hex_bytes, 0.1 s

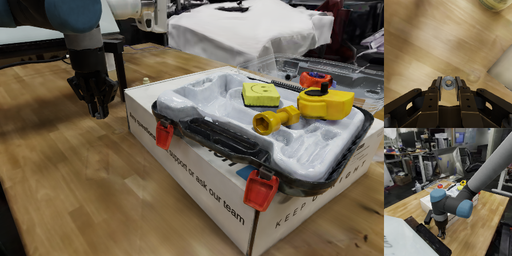R -236 280 567, -1 100 -1, 95 0 -32, 20. Camera 331, 0 51 86, 100 1 0

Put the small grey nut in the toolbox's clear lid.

82486673680D7FF7B8FFF
